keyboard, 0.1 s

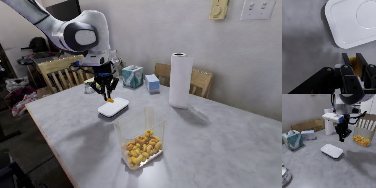R -176 315 566, -2 100 -2, 83 3 56, 15. Camera 440, -3 48 88, 100 5 0

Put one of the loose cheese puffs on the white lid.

> a4 f5 w7 x1
